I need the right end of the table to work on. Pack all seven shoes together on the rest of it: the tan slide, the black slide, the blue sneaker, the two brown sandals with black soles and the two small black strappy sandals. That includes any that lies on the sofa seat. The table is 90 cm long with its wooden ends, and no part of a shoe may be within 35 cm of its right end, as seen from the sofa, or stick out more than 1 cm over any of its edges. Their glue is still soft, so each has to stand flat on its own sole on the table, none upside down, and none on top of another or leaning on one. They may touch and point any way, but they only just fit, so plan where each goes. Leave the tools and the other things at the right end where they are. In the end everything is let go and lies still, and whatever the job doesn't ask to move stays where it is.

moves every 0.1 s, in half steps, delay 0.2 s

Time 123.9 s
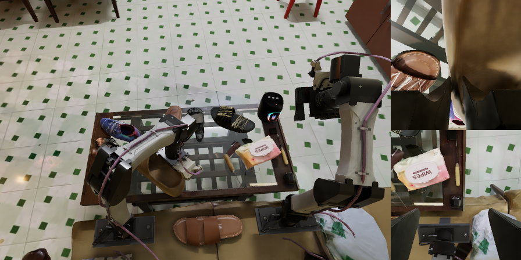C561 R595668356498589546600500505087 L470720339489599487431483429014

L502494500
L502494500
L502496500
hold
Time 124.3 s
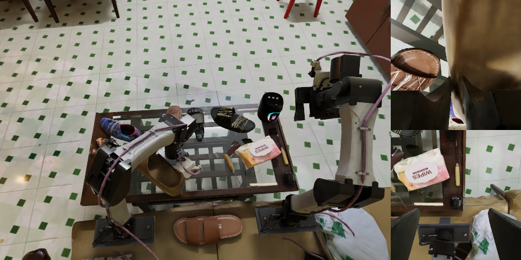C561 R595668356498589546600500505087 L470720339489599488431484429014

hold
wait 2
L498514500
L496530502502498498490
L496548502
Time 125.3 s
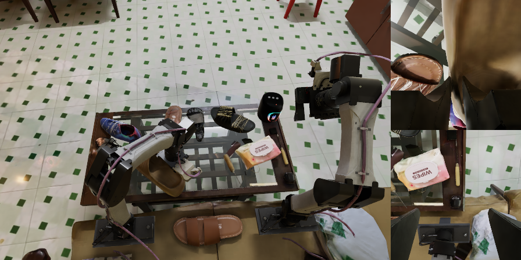C561 R595668356498589546600500505087 L470727340492599491431488428014

L496528496492500504490
L496524494492500504490
L496524496492500504490
L496524496492500504490
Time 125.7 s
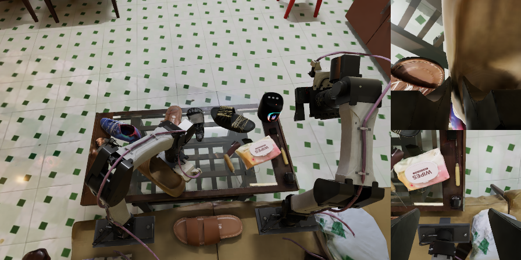C561 R595668356498589546600499505087 L470728340493599492431489428014

L496524496492500506490
L498520496494500504490
L498510498
hold
hold
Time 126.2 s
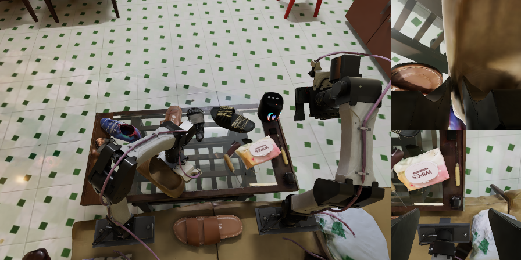C561 R595668356498589546600499505087 L470731340490599489432485429014

hold
L500502500500500500530
L500502500500500500530
L500500498500500500522
hold
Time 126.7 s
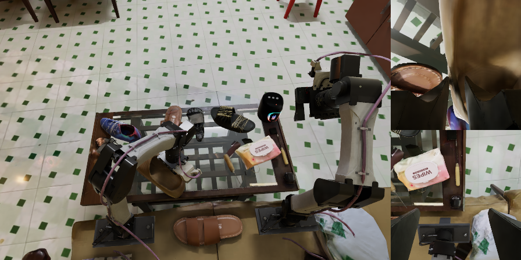C561 R595668356498589546600499505087 L469731340490599489432485429042

hold
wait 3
R485510513498504500500 L504478502
R469522526498506502500 L504456504
R441546549496514502500 L513422513
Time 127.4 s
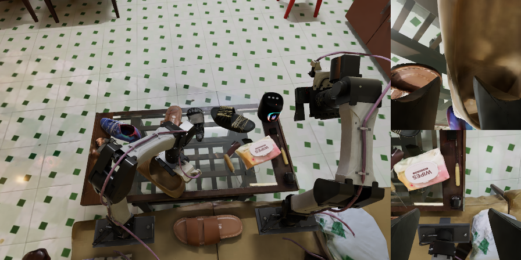C561 R594668357498588547600499505087 L469730339489599487432483429042

R421568562492520504500 L523394527508500494500
R406584571488528505500 L516392535513488489500
R402590575488534505500 L504402536515478489500
R398590578490536505500 L482414537519456487500
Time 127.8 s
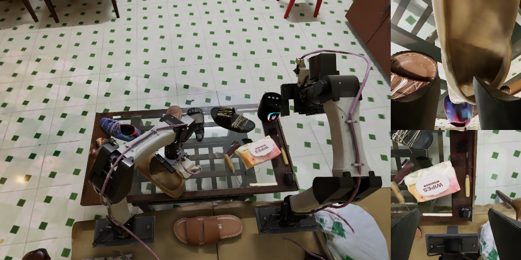C561 R582676367498589546600501502087 L470719340488598486432482429042

R398590580492538504500 L468420542525440483500
R398588580492538502500 L456418540527426481500
R396580586496538502500 L452412537529420478500
R393568594502538504500 L452408533531416476500
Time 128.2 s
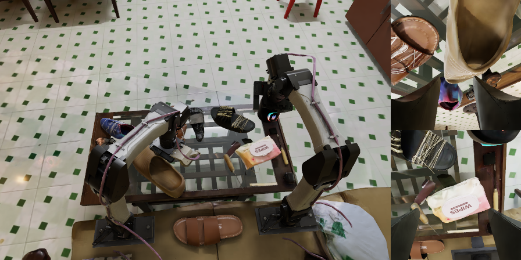C561 R564692380503592539599501490087 L463710347494600492452490413042

R393564596504536506500 L451408527529414474500
R401560589504534506500 L451408521529414474500
R408560577502532504500 L451410517529414474500
R431546556502526502500 L449408511529414472500
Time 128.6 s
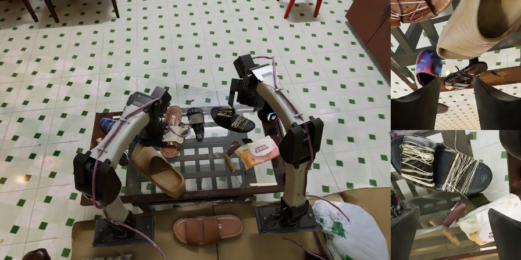C561 R546705396506593537597503476087 L453699353503600505494505400042

R446532543504520502500 L448408507529414472500
R471510526504514500500 L448406503530414470500
R487498517506510500500 L450406499530416470500
R494496508504506500500 L450404495530416468540
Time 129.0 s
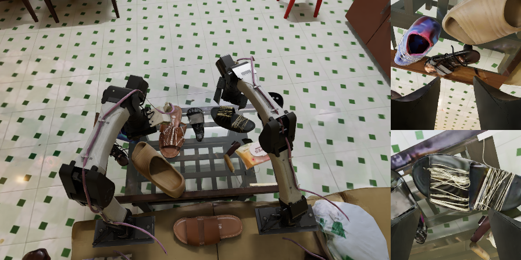C561 R536713403509593534594503467087 L442689355507598519538515409042

R494498504 L449404491532416468540
R494498504 L453404486532418468527
R496504502 L453404482534418468506
R496508500 L455402478536420466500
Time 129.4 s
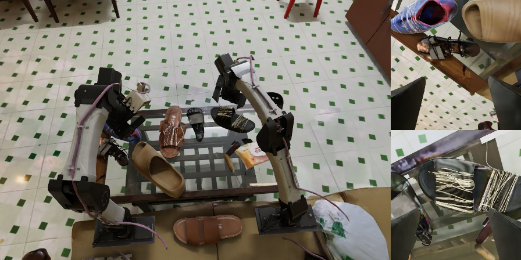C561 R536712404509593536593505465087 L430677355505593536578519441085

R498506498 L457402474536420466500
R498504500 L462408472536424466500
L466416472532428468500
L477448473520442471500
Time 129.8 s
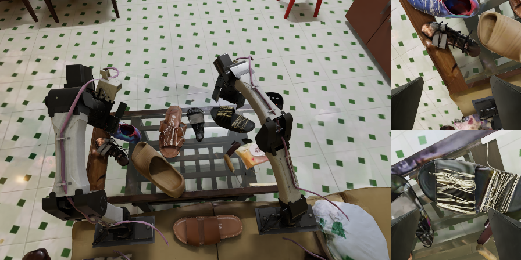C561 R536713404510593536593504464087 L421667352500587549596514476087

L485474479509454475500
L497504484497470480500
L504518492491482486500
L506516496491492490500
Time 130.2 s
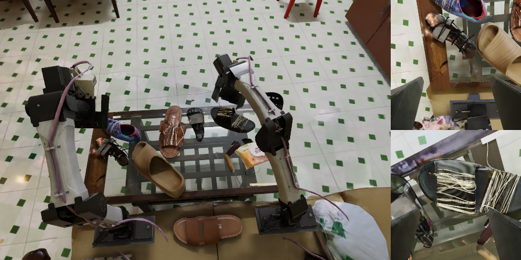C561 R536713404510593536593504464087 L416664349495585552600504503087

L504514498494494492500
L504504500498496494500
L504500498
L504498498
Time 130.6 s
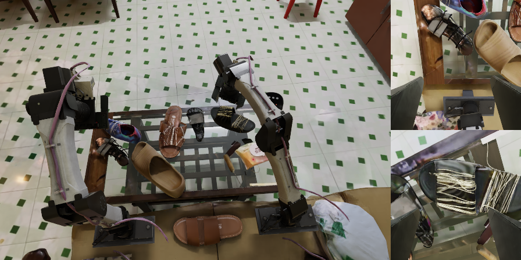C561 R536713404510593536593504464087 L416666349496587548600501506087

L504500498
L504498500
hold
hold
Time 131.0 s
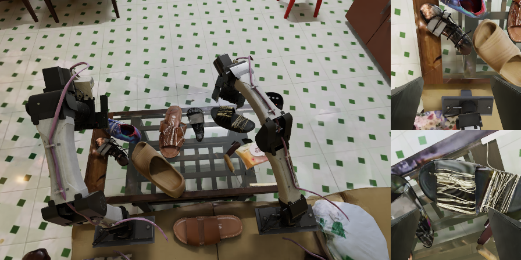C561 R536713404510593536593504464087 L417666349497587548600500507087

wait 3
R500516498498500498500
R502532496
R502562496492500496500
R503576490488498495500
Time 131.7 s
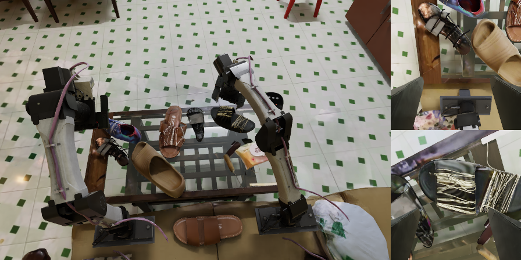C561 R535716404511593535593503464087 L417666348497588548600499507087

R500564498494498498500
R502570494494498496500
R502564492494498496500
R502554494
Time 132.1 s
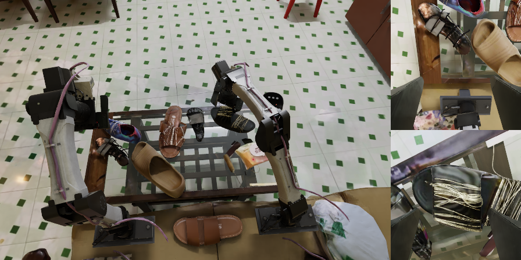C561 R535725405511594534593502464087 L417666348497588548600499507087

R502536496
R504526492
R504520492
R502518492
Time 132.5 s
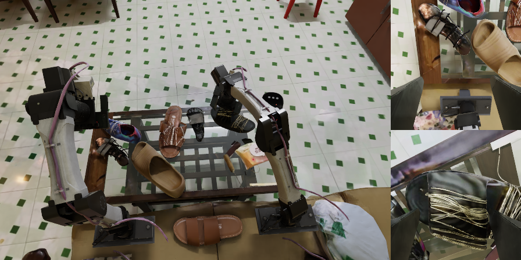C561 R535729405512594533593501464087 L417666349497587548600499507087

R502518492
R502518492
R502514494496498498460
R500508496498498500460
R500504498500500500460
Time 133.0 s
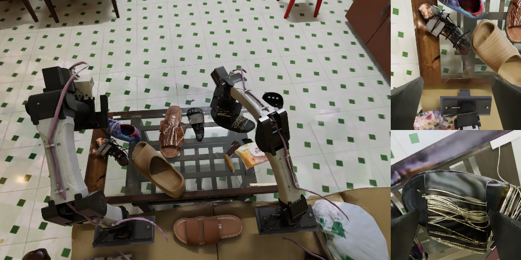C561 R535731404512594532593500464069 L417666349497587548600499507087

R500504498498500500460
R500500498498500500460
R500500498500500500460
hold
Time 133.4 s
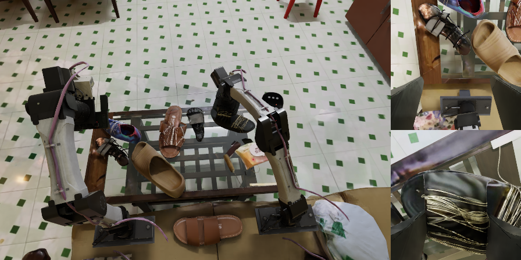C561 R535732404512594532593500464062 L417666349497587548600499507087

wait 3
R500478500
R500456502
R496410508510500505490
R491374519525500513490
R487346517535494516490
R486318507539490520490
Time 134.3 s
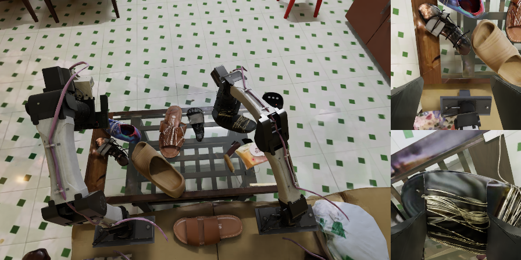C561 R536728403513595530593498464061 L417666349497587548600499507087

R477316483539474518490
R470340462535458516490
R462392432520438507490
R457430414512424501490
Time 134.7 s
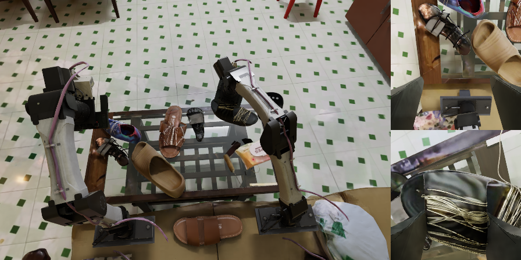C561 R533709402504590544596509474061 L417666349497587548600499507087

R455448406508416498490
R453448404508410498490
R451438406510408499490
R451436406512408501490
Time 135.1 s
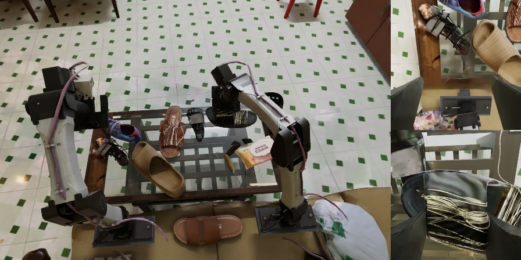C561 R527708386489591540599506513061 L417666349497587548600499507087

R451436406512408503490
R451440406510408503490
R451444406510408503490
R453448402508408504490
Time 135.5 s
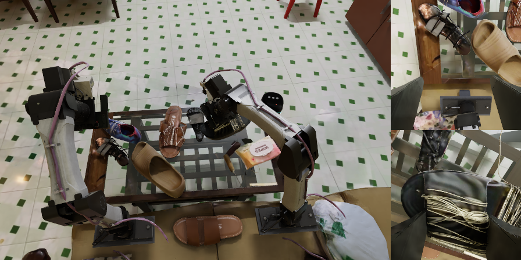C561 R518706369474592530579503561061 L417666349497587548600499507087

R455450400508408504490
R455450402508408504490
R455450402506408506490
R455450402506408506490
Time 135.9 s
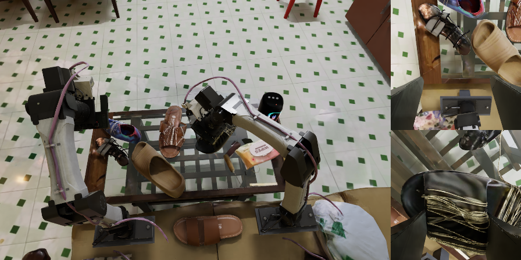C561 R511705352469594513543502590061 L417666349497587548600499507087

R453450404506410508490
R449450409507412510490
R452462424507422514490
R453480438505432516490
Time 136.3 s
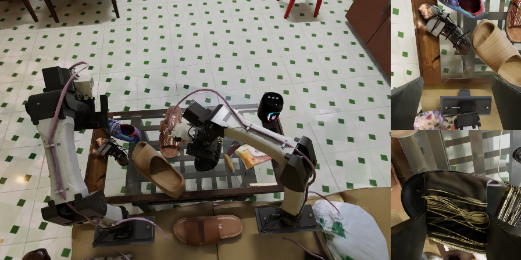C561 R506706336472596497503504600061 L417666349497587548600499507087

R464516460503452514490
R475550473503466510490
R489554485500480506490
R495540490498490506490
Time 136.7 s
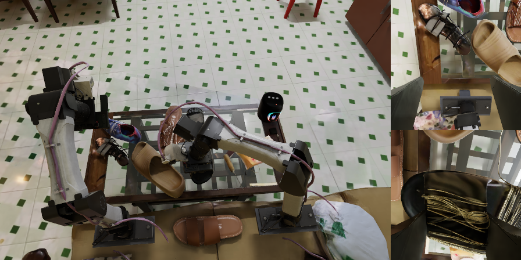C561 R500711329471595491474501597061 L417666349497587548600499507087

R490512497498494508490
R490494497498496508490
R488482497499498510490
R488482497499498510490
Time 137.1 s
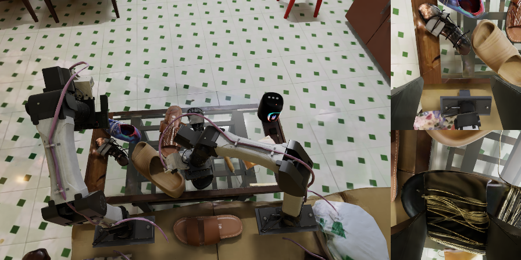C561 R501718328472596490470502596061 L417666349497587548600499507087

R488482497499498510490
R486480499499498510490
R488480499498500508490
R490480501500500508490
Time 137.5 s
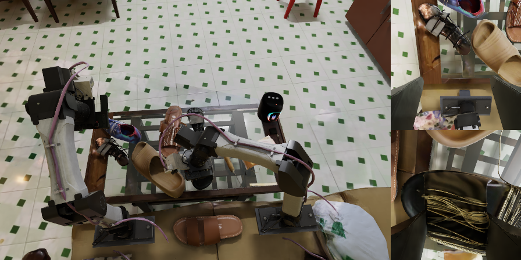C561 R501718327472595489470502595061 L417666349497587548600499507087

R492480502502500506490
R492482504502500506490
R492482504502500506490
R492482504502500506490
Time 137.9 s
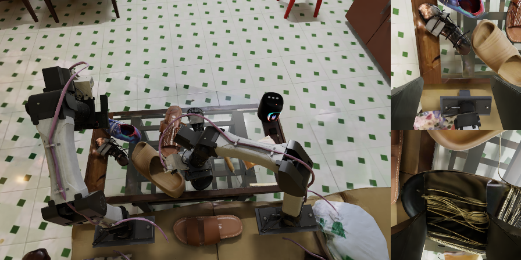C561 R501718327471595487470503595061 L417666349497587548600499507087

R494484504
R498488504
R500494502
hold
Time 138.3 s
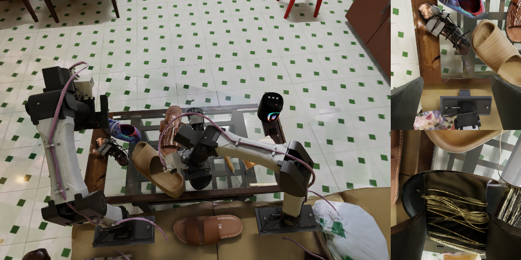C561 R500716327469594488469502595061 L417666349497587548600499507087

hold
hold
R504522500500502502490
R506540498498502506490
R514568493
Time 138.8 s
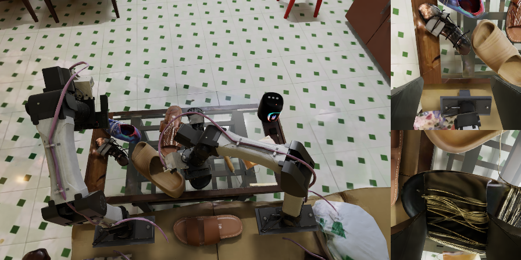C561 R499716328467594489469500595061 L417666349497587548600499507087

R523588487494502494490
R519584489493502490490
R518572491493502488490
R516556493493502488490
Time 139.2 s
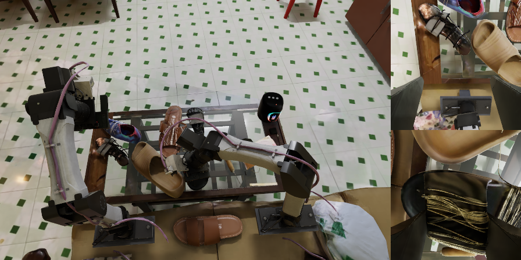C561 R498723327462592490469497595061 L417666349497587548600499507087

R520552491493502488490
R522552491491502486490
R524550491491502486490
R522548491491502486490
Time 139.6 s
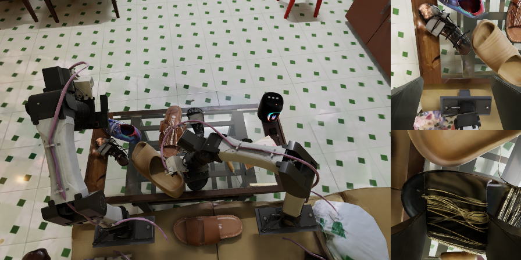C561 R497724328460591491469496595061 L417666349497587548600499507087

R522548491493502486490
R518542493493502488490
R512526497496502492490
R504510500
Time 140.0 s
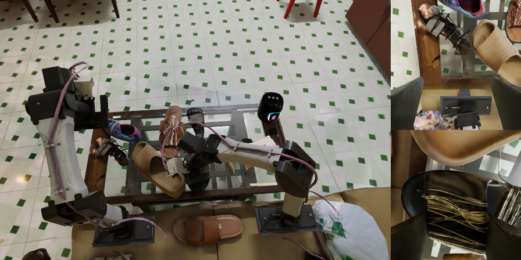C561 R499729326465593489469500595061 L417666349497587548600499507087

hold
hold
R502500500500502500523
R502500500500502500523
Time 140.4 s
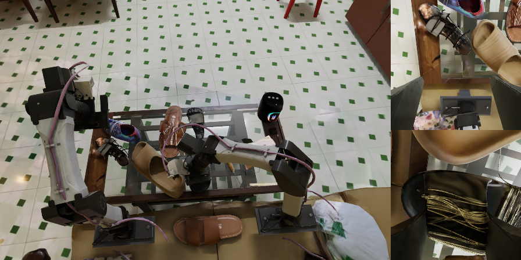C561 R499730326466593488469501595061 L417666349497587548600499507087

R502498500500502500520
hold
hold
hold
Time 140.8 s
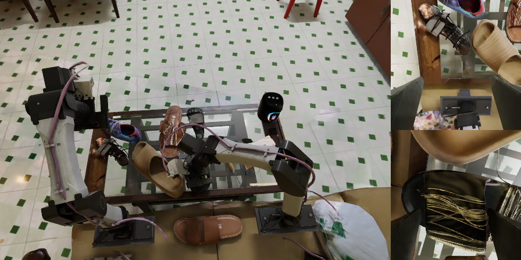C561 R499730326465593488470501595083 L417666349497587548600499507087

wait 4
R500476502 L513512489
R500454502 L529522478498502498500
R496416504 L556546455496500496500
R481380511507500510500 L579558438498500492500
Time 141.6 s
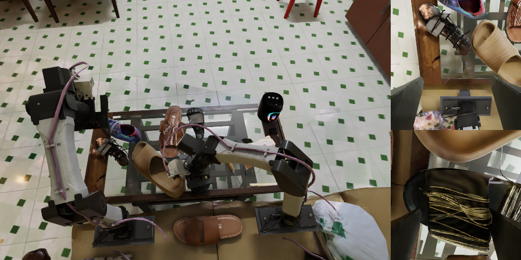C561 R502729325470594486470505595083 L419669347498588548600499506087

R493366518509508516500 L594568421497498490500
R509366524511518517500 L600576417495494490500
R548370533511538515500 L602582414493492488500
R572372542513552515500 L600588417493488488500
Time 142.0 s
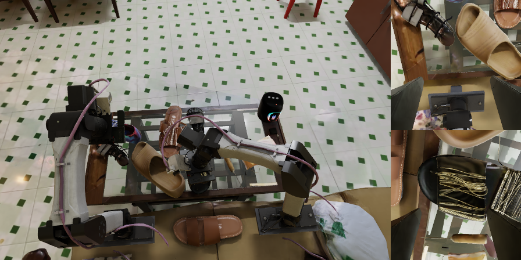C561 R504715326468594487473504596083 L434678337503588547600496501087

R591368545513562517500 L596588419493486488495
R599368545513566517500 L596588419493482488495
R605376544513570515500 L594588423493480490500
R607380546513572513500 L592588425493478490500
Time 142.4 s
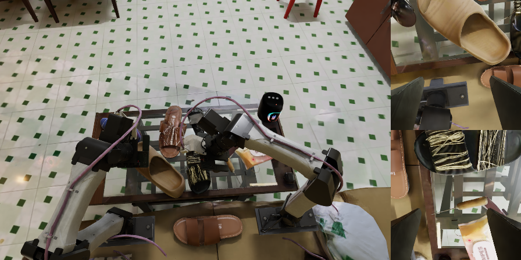C561 R520696332461592502503499600083 L453691322510590543599491495082

R615388548511576511500 L590590427493476490500
R621396550511578511500 L590588427495474488500
R627412551511580509500 L592590429495474490500
R633422549509580510500 L592594429494476492500
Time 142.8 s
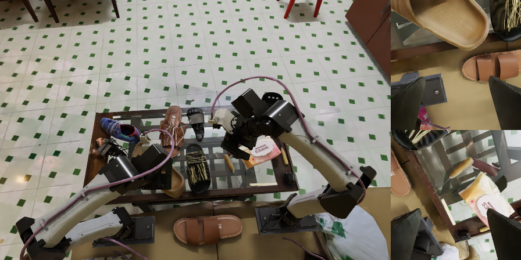C561 R540679339462590521543497590083 L471704308516591539599486493082

R635438547506580508500 L590596429494476492495
R637448547506580506500 L588596427496478492495
R636464543504578504500 L586594427496480494500
R636472543502578502500 L582596427496482494500
